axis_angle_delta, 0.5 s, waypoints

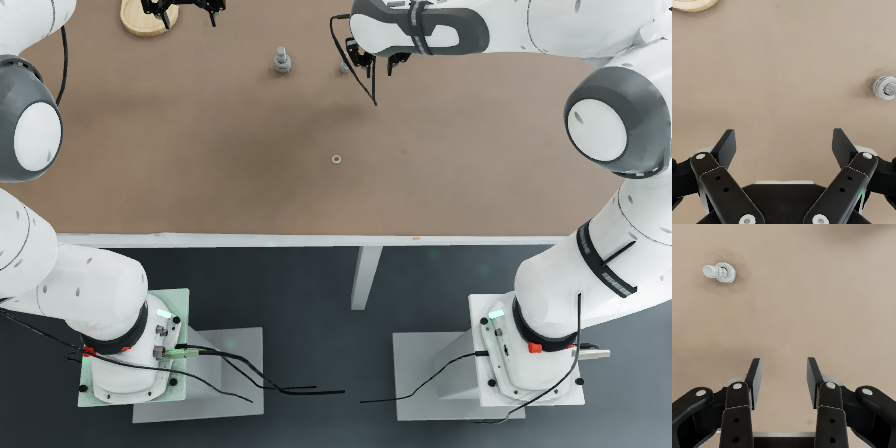R 485 -100 93, 0 -3 -100, 8 -100 3, 41. L 534 275 166, 0 0 -100, 7 -100 0, 87. Camera -219 6 985, 37 -2 -93, 0 -100 2

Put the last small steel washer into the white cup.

right position: -15.4 9.1 -4.3; rotation: 0.94 0.18 -0.28 2.0; gripper: 4.2
left position: 0.0 0.0 0.0; gripper: 8.8
